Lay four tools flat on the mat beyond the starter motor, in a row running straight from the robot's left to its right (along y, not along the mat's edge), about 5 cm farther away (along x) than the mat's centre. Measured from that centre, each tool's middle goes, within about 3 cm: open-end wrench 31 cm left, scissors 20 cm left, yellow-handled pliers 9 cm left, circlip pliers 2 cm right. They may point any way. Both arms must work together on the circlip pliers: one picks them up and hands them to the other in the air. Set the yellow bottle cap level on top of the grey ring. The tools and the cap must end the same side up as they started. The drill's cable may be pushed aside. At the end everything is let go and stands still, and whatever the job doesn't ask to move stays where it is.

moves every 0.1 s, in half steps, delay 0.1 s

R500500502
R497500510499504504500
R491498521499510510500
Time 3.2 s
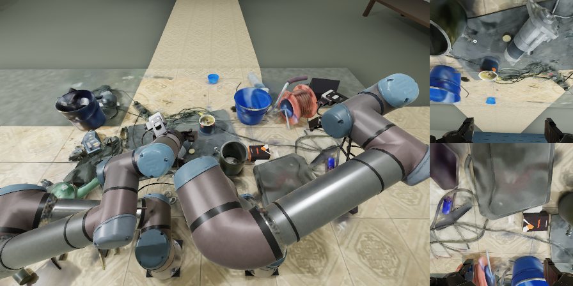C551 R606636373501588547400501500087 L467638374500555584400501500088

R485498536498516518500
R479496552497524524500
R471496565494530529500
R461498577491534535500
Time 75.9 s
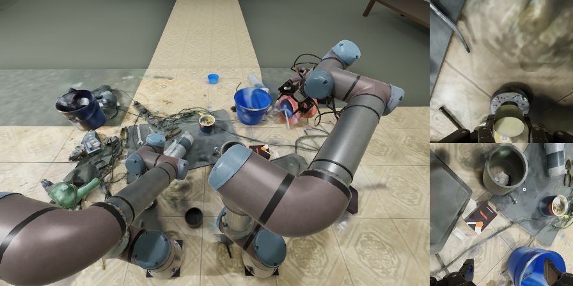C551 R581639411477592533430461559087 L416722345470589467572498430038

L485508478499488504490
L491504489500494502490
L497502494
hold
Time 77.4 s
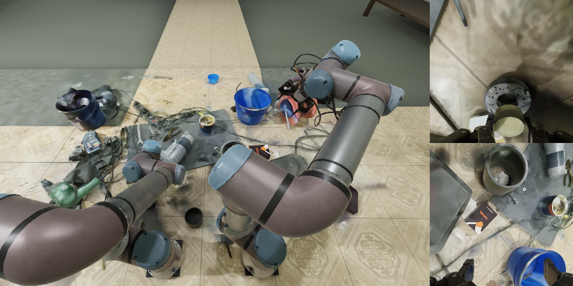C551 R581639411477592533430461559087 L413728339470588464577500437038

L497532495
L498528498
L498526498
L498520498
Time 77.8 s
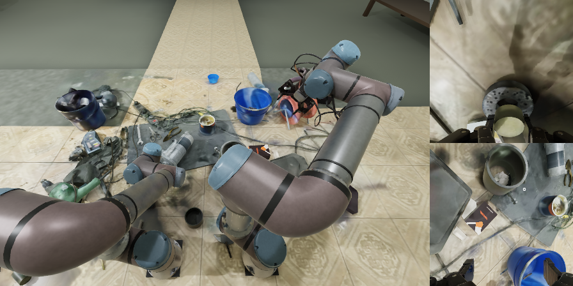C551 R581639411477592533430461559087 L412732339470588464577500437038

L500516500
L500510500500500500514
L500506500500500500514
L500504500500500500514
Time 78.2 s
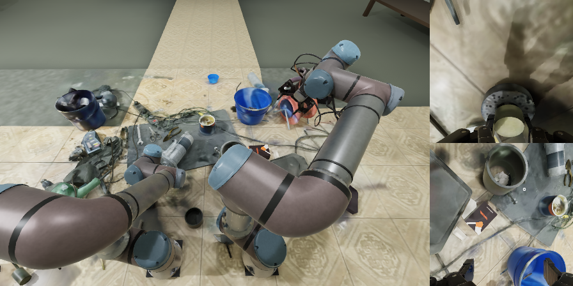C551 R581639411477592533430461559087 L412733339470588464577500437038

L500502500500500500514
L500502500500500500514
hold
hold
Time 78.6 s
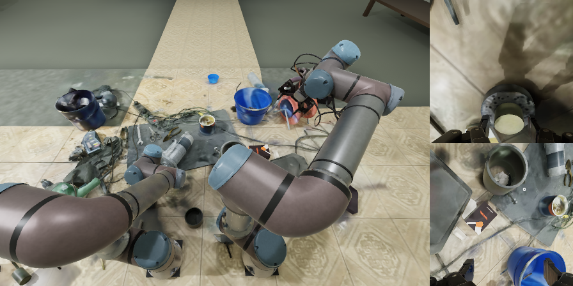C551 R581639411477592533430461559087 L412734338470588464577500437052

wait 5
L501488506
L505478511
L503460525497504494492
L499446536495508489492
L494444542492514483482
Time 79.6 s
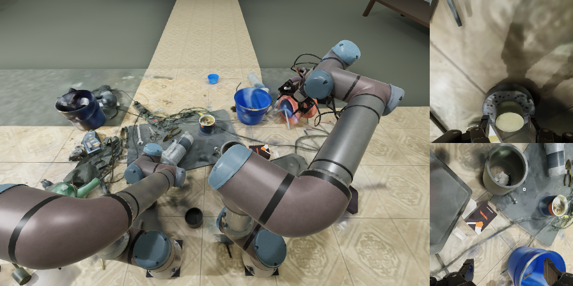C551 R581639411477592533430461559087 L412731340471588463577499436052

L488444545491516479482
L489458535492514483487
L491474523496510487490
L494484513497506492500
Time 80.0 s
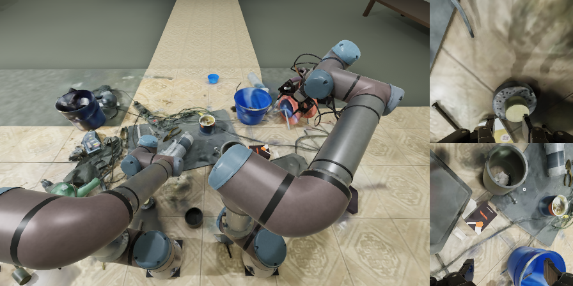C551 R581639411477592533430461559087 L411726344475589462573492432036

L497492508
L499496504
hold
hold
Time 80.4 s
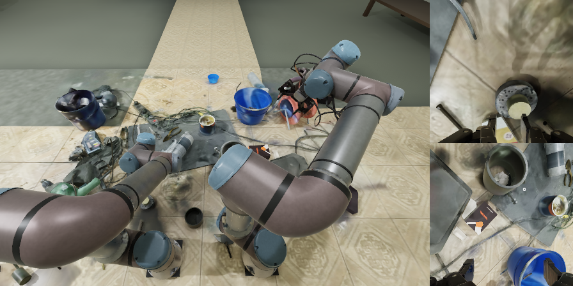C551 R581639411477592533430461559087 L411724345477589462571489431033

hold
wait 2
L501502504
L504504517503504494500
L507506535504510484500
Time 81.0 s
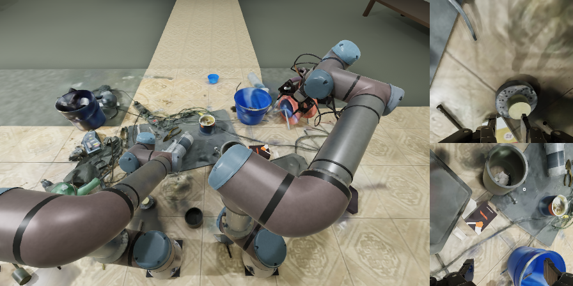C551 R581639411477592533430461559087 L411724346477589462571489431033

L512510560509518475500
L513512583513528465500
L512512605518536458500
L509512624524542455500
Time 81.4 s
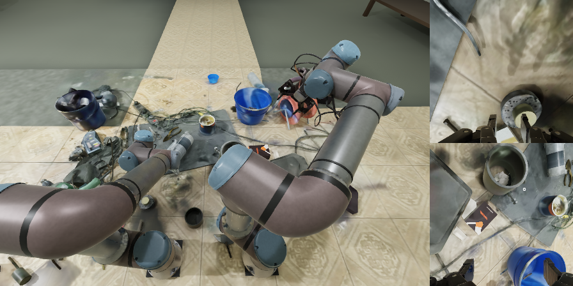C551 R581639411477592533430461559087 L412725352483592466565484426033

L503512638529548453500
L498508647534552454500
L490506650538554457500
L484502647539554463500
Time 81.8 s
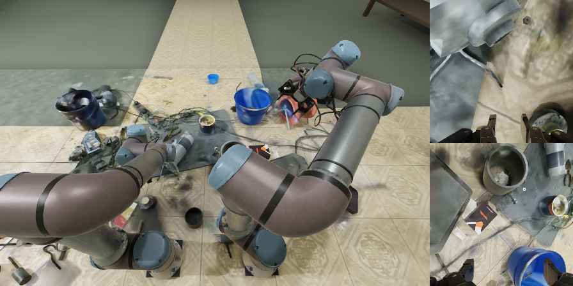C551 R581639411477592533430461559087 L413727370498598480543483412033

L477500638539552469500
L475496624538548475500
L474496601533540480500
L480496576526530487500
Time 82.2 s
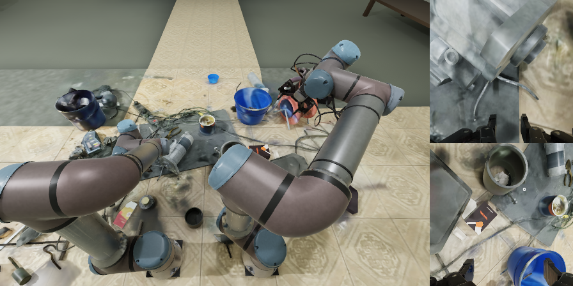C551 R581639411477592533430461559087 L411727384508599494524492403033

L485498548517520492500
L492498527509510495500
L496500514504506499500
L497500508
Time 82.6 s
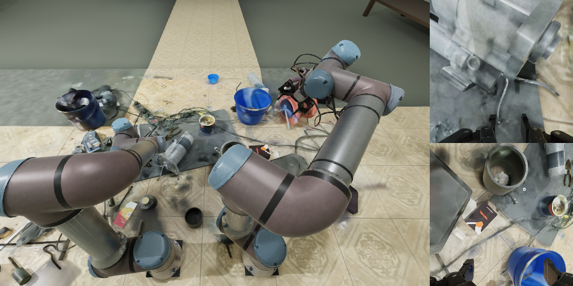C551 R581639411477592533430461559087 L409726392512599501514499401033

hold
hold
hold
hold
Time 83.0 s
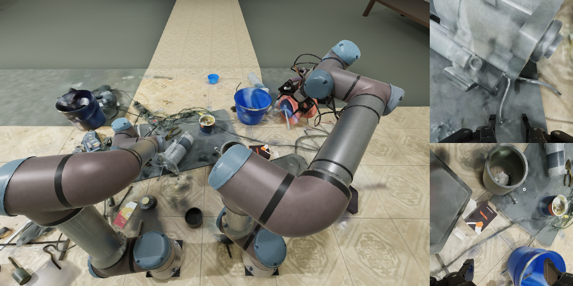C551 R581639411477592533430461559087 L409727392512599501513500401033

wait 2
L501522504
L506562513500502500500
L508584515
L509576511
L507554507
L504532503
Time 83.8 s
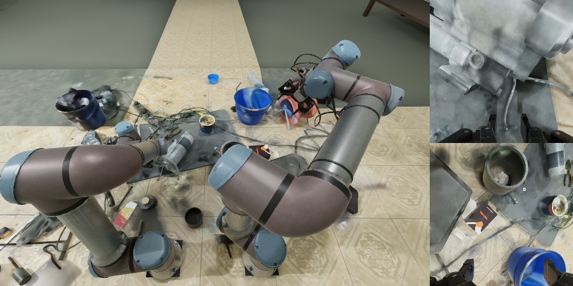C551 R581639411477592533430461559087 L409734394512599502513500401033

L502516498
L502510498
L503506496
L502504498
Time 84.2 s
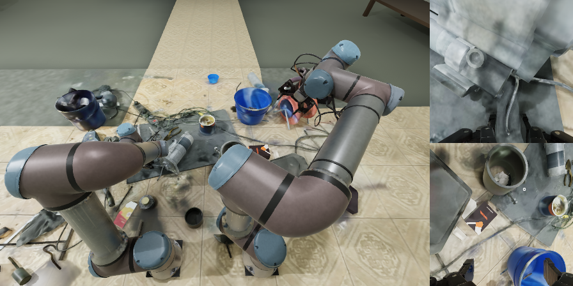C551 R581639411477592533430461559087 L409737394512599502513500401033

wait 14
L500500500
hold
L500502500
hold
L500504500
L500504498
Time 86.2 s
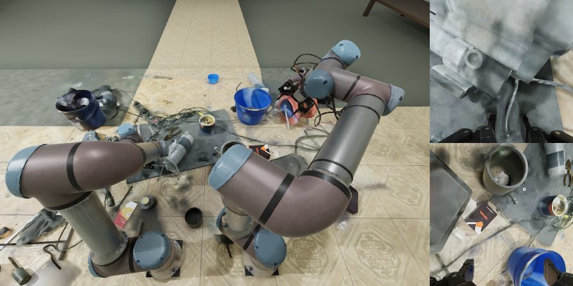C551 R581639411477592533430461559087 L409737394512599501512500401033

L500506498
L500506498
L500508498
L500508498
L501508496
L501506496
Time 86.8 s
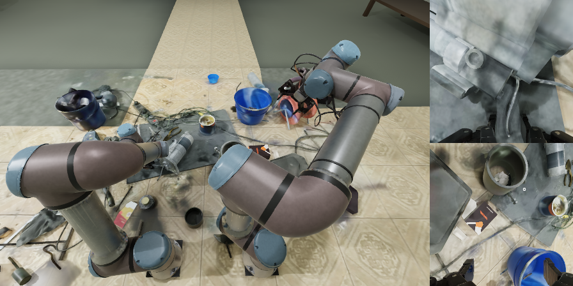C551 R581639411477592533430461559087 L409738395512599502512500401033

L501506496
L500506498
L500506498
L500506498
L500500500
hold
L500498500
L500496498
hold
L500496498
L500496498
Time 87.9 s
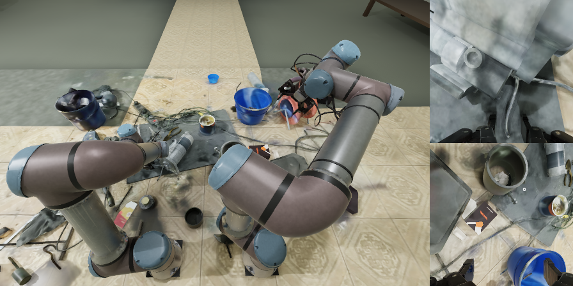C551 R581639411477592533430461559087 L409738394512599501512500401034

L500494500
L500496500
hold
hold
